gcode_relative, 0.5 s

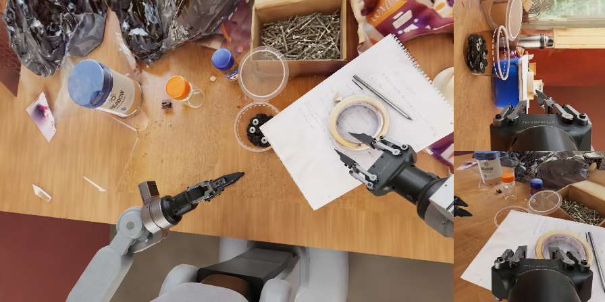R 353 -235 159, 49 62 -61, 78 -62 -1, 38. L 287 -17 142, 47 -88 -1, 0 -1 100, 30. Camera 295 -206 732, 7 34 -94, 3 -94 -34

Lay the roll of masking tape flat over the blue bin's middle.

T1 G91 G1 X-32.4 Y-64.4 Z25.9 A3.1 B-2.5 C-0.3 S37.8
